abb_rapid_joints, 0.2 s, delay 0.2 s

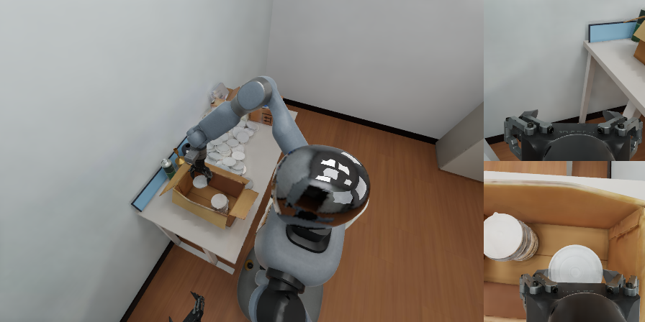R joints -110 -71 44 89 77 -1 -43, 501 -179 141, 0 22 -98, 100 5 1, 85. L joints 108 -80 -72 -136 -13 35 44, 306 318 113, 78 -23 -57, -28 -96 1, 103. Camera 78 240 1071, 24 -55 -80, -92 -40 0
T_ROB_R: MoveAbsJ [-109.6,-70.5,44.2,89.4,77.1,-0.8,-43.0], vmax, fine, tool0;
T_ROB_R: g_MoveTo 84.6;
T_ROB_L: MoveAbsJ [108.1,-80.2,-72.3,-136.2,-13.4,34.8,44.3], vmax, fine, tool0;
T_ROB_L: g_MoveTo 103.2;

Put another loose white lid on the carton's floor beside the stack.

T_ROB_R: MoveAbsJ [-124.2,-74.2,48.1,87.2,78.4,-8.1,-30.4], vmax, fine, tool0;
T_ROB_R: g_MoveTo 61.4;
